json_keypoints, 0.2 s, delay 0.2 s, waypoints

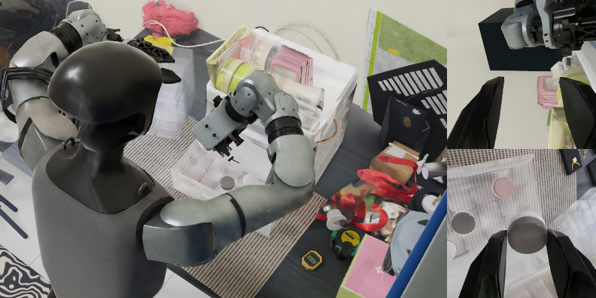R 258 17 195, -23 41 -88, 14 91 39, 29. L 275 116 306, 11 -98 14, 10 -13 -99, 43. Camera -275 -425 1093, 47 37 -80, 61 -79 0
{"right": {"points": [284.9, -32.5, 301.4, 254.4, -5.5, 185.9, 261.1, 38.7, 204.7]}, "left": {"points": [262.1, 233.7, 289.9, 278.6, 111.6, 275.1, 272.3, 119.6, 337.8]}}

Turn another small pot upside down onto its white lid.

{"right": {"points": [269.5, 23.1, 262.8, 271.2, 2.6, 143.1, 266.7, 40.0, 142.5]}, "left": {"points": [262.3, 234.2, 290.3, 279.2, 112.1, 275.3, 272.6, 120.1, 338.1]}}
